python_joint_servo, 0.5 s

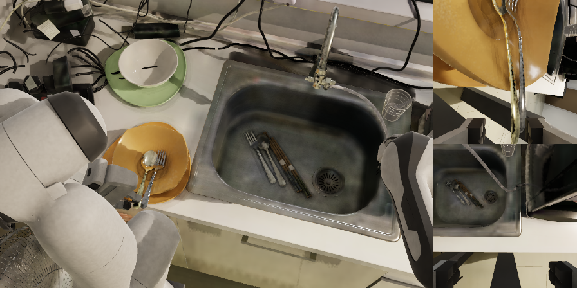R joints 0 -43 0 -157 1 117 45, 330 -249 539, 7 1 -100, -1 -100 -2, 78. L joints 73 9 -23 -161 -38 121 112, 214 354 277, 8 -79 -61, 25 -57 78, 34. Camera -144 44 1415, 44 11 -89, 25 -97 0
right.servo_j([0.001, -0.759, -0.006, -2.731, 0.014, 2.040, 0.784])
right.gripper.move(0.078)
left.servo_j([1.276, 0.149, -0.399, -2.802, -0.667, 2.108, 1.952])
left.gripper.move(0.034)

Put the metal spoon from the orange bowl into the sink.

left.servo_j([1.276, 0.141, -0.409, -2.829, -0.729, 2.121, 2.005])
